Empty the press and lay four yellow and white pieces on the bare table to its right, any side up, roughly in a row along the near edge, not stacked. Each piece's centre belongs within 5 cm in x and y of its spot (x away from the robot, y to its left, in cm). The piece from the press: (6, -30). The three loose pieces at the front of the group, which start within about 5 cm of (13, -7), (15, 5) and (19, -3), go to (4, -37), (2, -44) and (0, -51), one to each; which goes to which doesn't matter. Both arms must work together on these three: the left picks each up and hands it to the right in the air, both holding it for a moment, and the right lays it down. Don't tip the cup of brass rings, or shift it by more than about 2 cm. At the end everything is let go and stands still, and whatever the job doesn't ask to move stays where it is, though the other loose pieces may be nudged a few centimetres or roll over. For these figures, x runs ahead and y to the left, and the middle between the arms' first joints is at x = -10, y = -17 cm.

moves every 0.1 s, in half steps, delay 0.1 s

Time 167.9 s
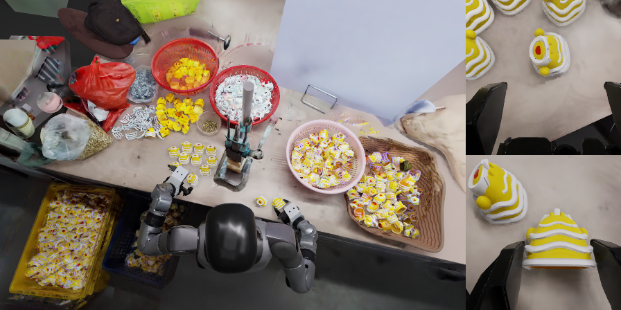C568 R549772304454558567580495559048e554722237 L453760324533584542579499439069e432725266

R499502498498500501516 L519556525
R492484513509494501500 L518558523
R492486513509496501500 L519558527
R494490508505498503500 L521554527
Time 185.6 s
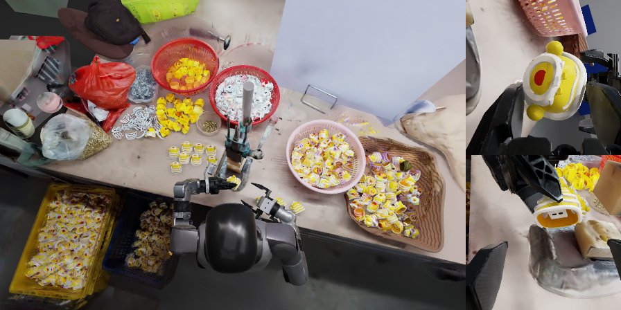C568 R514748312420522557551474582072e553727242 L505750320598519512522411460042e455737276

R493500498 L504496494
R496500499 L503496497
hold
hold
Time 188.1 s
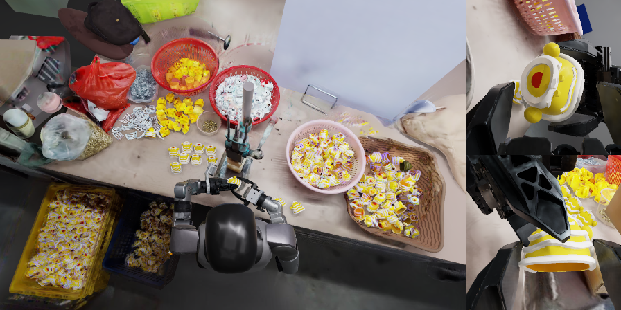C568 R502749321420521556550474583050e548733251 L506749319598517510520411460059e455737276

hold
hold
hold
L474498498500500500512
L448492496500500500512
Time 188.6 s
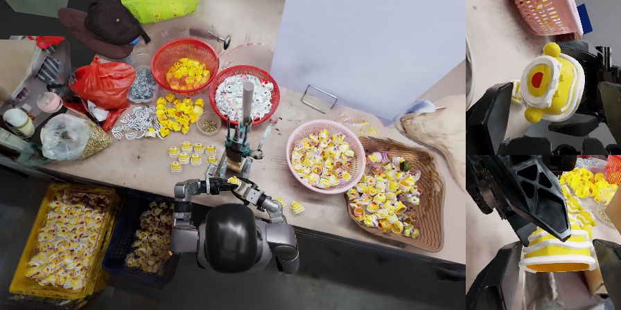C568 R502749321420521555550474583050e548732250 L505749319598517510520411460063e454737276

R525496486498502501490 L435470494500500500516
R549492471497504499490 L437450493499498498510
R552488472 L454452494499500498505e460482500
R558488479497510503490 L467452496e470484506
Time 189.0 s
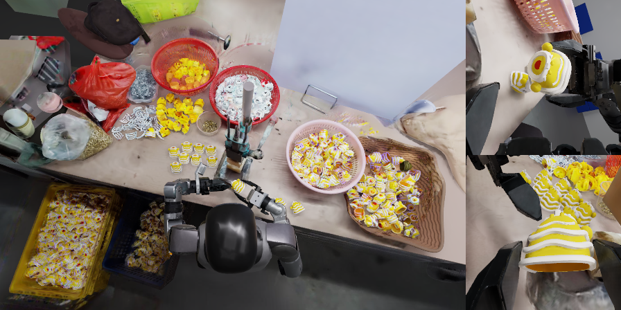C568 R507749317420524556550475583050e550730247 L495744318598518510521411459081e448735276

R567494480493518504490 L479448499
R580498476491522503490 L482442497
R559496487495516504490 L485460499
R561498488494516502490 L491476497
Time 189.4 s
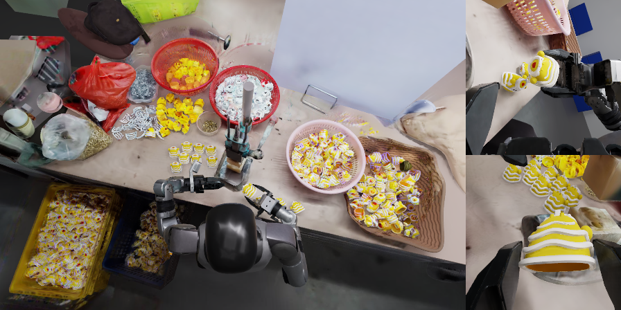C568 R518749313425526561558479579050e552726241 L492736318598518510521411458081e444733278

R570504483492520503490 L496492501
R585508476488526502490 L494498502e479488492
R563502486492520501490 L493500504e474486492
R565502485492518501490 L495498504
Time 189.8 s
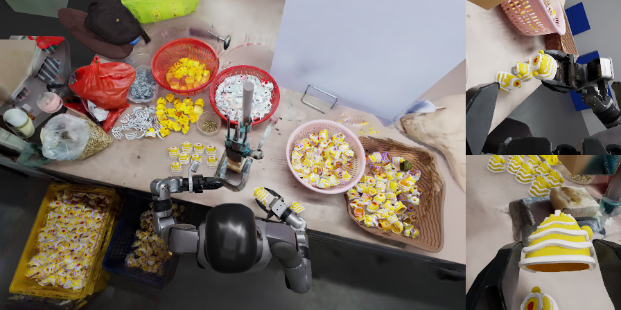C568 R529750310432528568566483573050e554722237 L491734317598518510520411458081e441731278

R574504482492520501490
R589508477487526500490
R568504484492520501490 L496502501e476484491
R568504482492520501490 Le472480490
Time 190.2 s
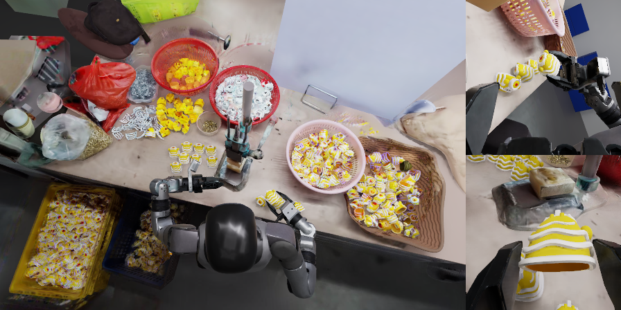C568 R540751307440532573574487566050e555719234 L491734318598517510520411459081e439730277

R577506479490522501490
R591508474487526500490 L504498501
R570506481491520499490
R571504479491522499490 Le479482494
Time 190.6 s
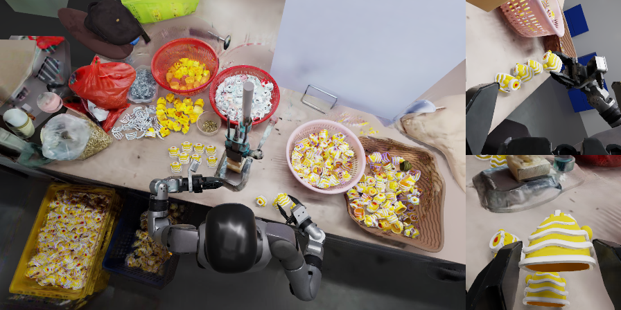C568 R551752304448535578581491558050e556716232 L491734318598517510519411459081e437728277

R579506476489522499490 Le477480495
R594508471487526498490
R573504478489522499490
R574508476489524499490
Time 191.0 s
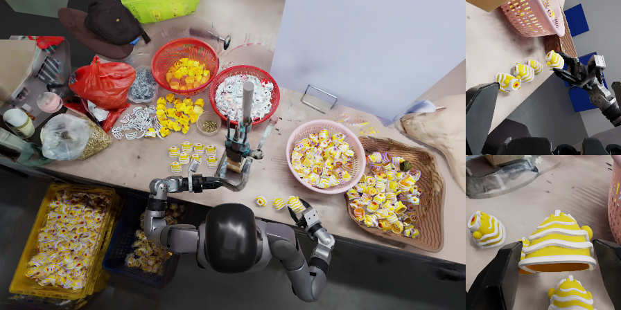C568 R562753301456540581586493550050e558715232 L491734318598517510519411459081e434726276

R580514474487528500490
R592518472485530499490
R585534476483536499490 Le489488497
R579548478480540498490 Le489488497
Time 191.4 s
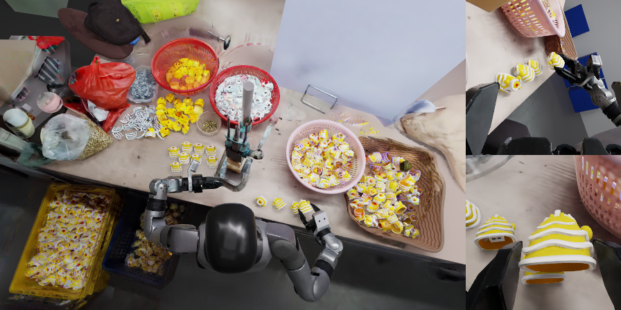C568 R574757298468546583593498537050e559714233 L491734318598517510520411459081e434725276

R558542483485532499490
R543550484482530497490
R535560486482534497490
R529564484481532500490
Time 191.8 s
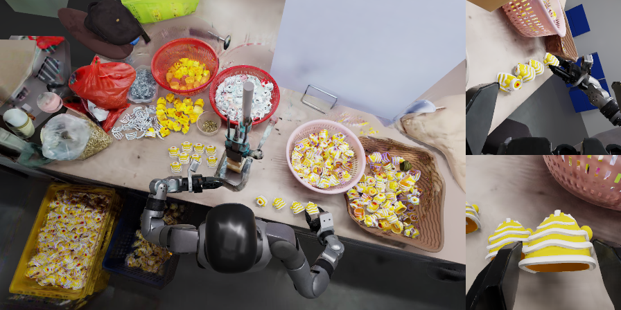C568 R581765297484553583598500519050e559717235 L491734318598517510520411459081e433725276

R525556486483526499490
R518534486489516497516
R514518485493510498516e490508501
R512506486495506497514
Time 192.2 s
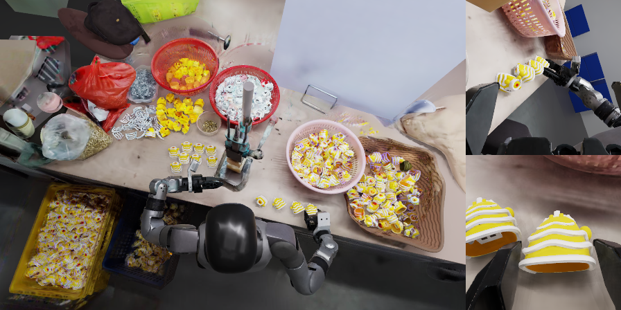C568 R583772297491557581600502510057e557719236 L491734318598517510520411459081e433724276

R515502487495506497500
R513500489
R513500489
R510500491
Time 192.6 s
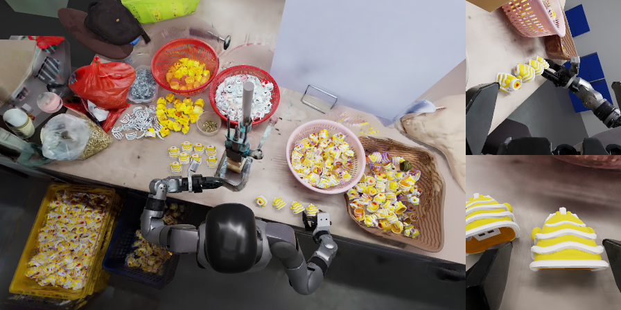C568 R583772297493558581600501508065e556719235 L491734318598517510520411459081e433724276

R508480485
R504460482
R502440487503500501505
R503436495504500501505
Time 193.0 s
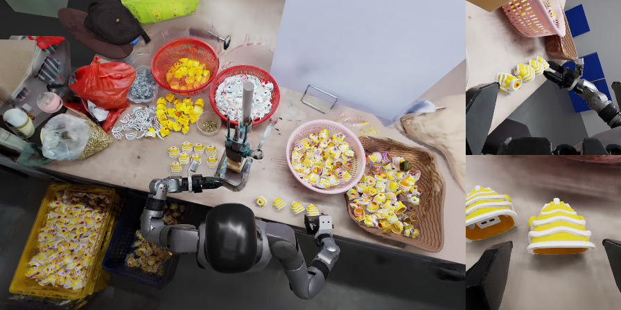C568 R584769293494561579600501507066e556717233 L491734318598517510520411459081e433724276

R501442497
R500456500
R501464504504500501511
R503468503503500501511
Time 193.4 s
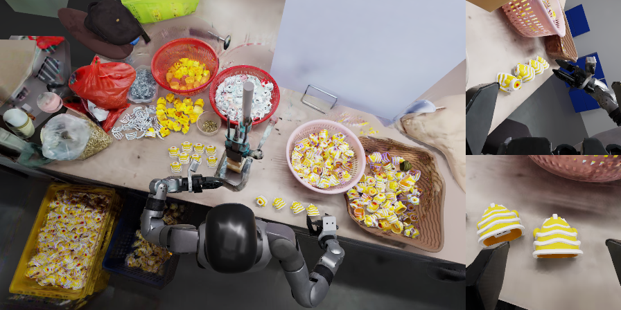C568 R584761292494560580600501507071e556711229 L491734318598517510520411459081e433724276

R503472501503500501507
R503476501
R503480501
R503480501
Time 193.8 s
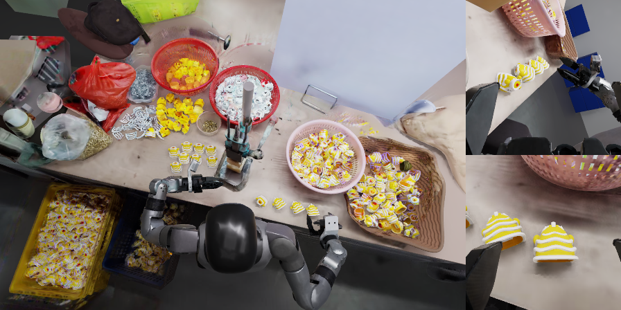C568 R584756292494559580600501507080e556709227 L491734318598517510520411459081e433724276

R502480499
R500480500
R501484502
R501490502
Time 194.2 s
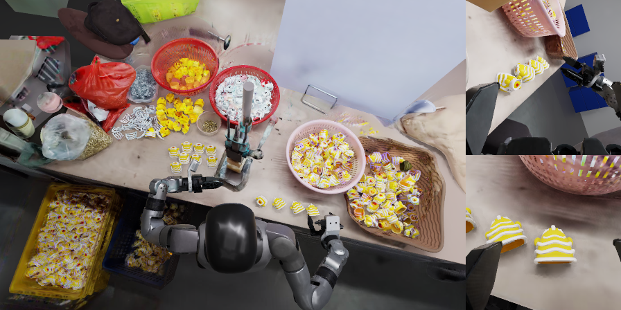C568 R584754291493559580600501508080e556708227 L491734318598517510520411459081e433724276

R503494501
R504496499
R504496499
R504496499
R502498499
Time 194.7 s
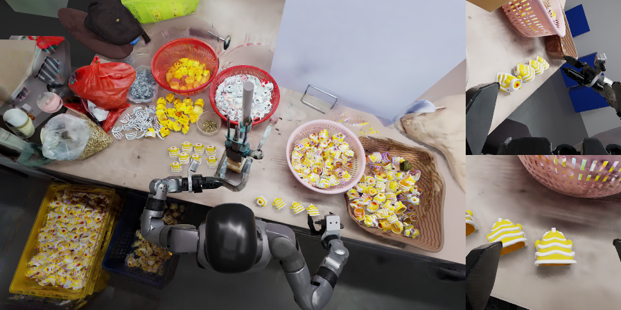C568 R584753291493559580600501507080e557707226 L491734318598517510520411459081e433724276

hold
hold
hold
hold
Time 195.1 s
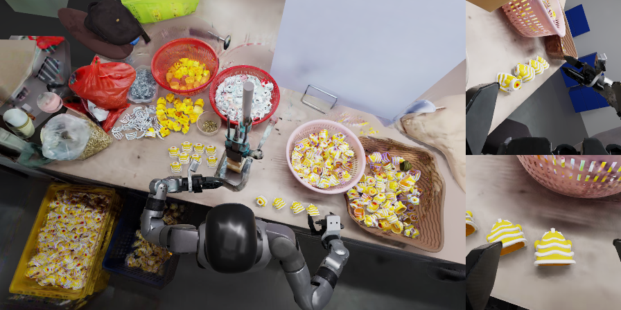C568 R585753292493559581600501507080e556707226 L491734318598517510520411459081e433724276

hold
hold
hold
hold
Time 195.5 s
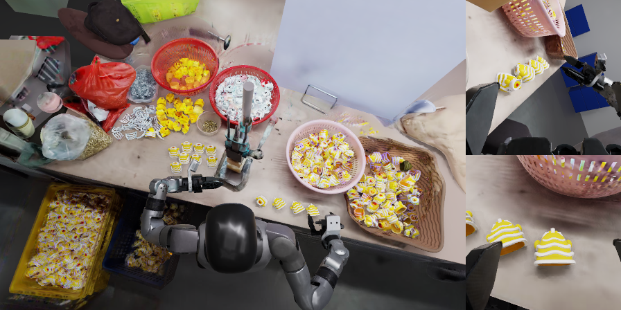C568 R585753291493559581600501507080e557707226 L491734318598517510520411459081e433724276

hold
hold
hold
hold
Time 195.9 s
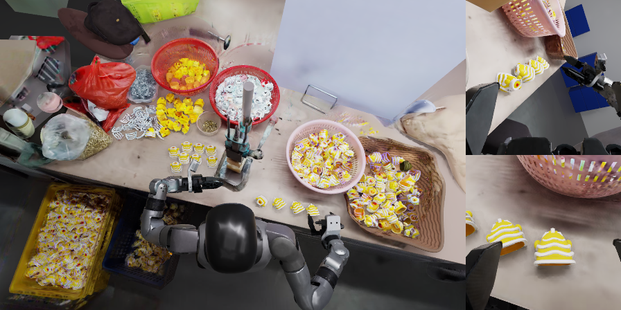C568 R585753291493559581600501507080e557707226 L491734318598517510520411459081e433724276

done
